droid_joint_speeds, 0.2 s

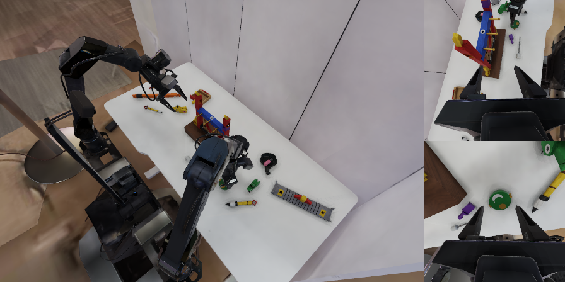R joints 20 128 -76 38 2 42, 329 -206 45, -1 2 -100, -38 -93 -1, 69. L joints -18 107 -73 20 -37 53, 352 116 222, 26 -70 -66, -97 -19 -17, 69. Camera 30 -471 900, 37 43 -82, 76 -65 0

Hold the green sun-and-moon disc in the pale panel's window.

[0.00, 0.08, 0.10, -0.17, -0.01, -0.01, 0.29, 0.00, 0.00, 0.00, 0.00, 0.00, 0.00, 0.27]
